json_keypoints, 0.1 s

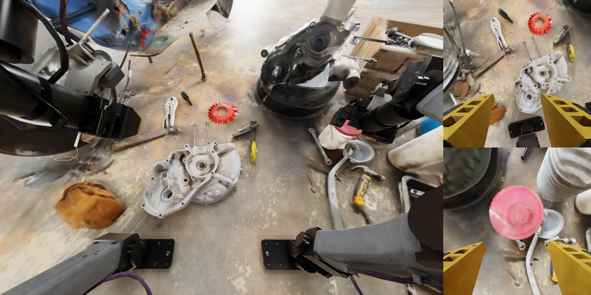R 346 -444 149, 38 -24 -89, -52 -85 0, 92. L 259 207 293, 45 -12 -89, -26 -97 0, 67. Camera 53 -19 531, 51 1 -86, 0 -100 -1
{"right": {"points": [300.0, -415.7, 255.8, 375.2, -396.2, 148.6, 317.1, -491.8, 148.8]}, "left": {"points": [205.4, 221.7, 399.0, 247.9, 164.8, 292.9, 270.5, 249.0, 292.5]}}

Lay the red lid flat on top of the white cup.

{"right": {"points": [265.0, -394.2, 293.1, 338.5, -372.9, 184.7, 279.2, -469.1, 184.5]}, "left": {"points": [205.4, 221.7, 398.9, 247.8, 164.5, 292.8, 270.5, 249.0, 292.4]}}
